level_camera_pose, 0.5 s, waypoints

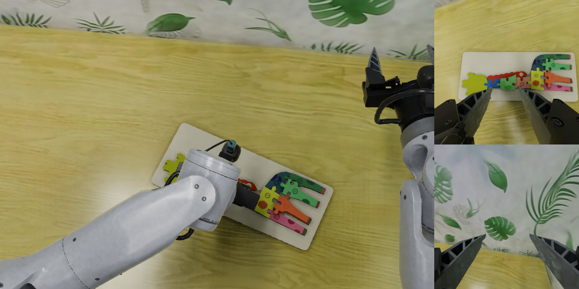R 276 781 427, -3 29 96, 100 -3 3, 78. L 8 1011 284, 10 95 30, 92 3 -40, 48. Camera 1084, 0 94 34, 100 0 0
R569695357497529596600497503078 L502753321510595530592503460048

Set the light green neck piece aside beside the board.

L505758320509596526591502459047
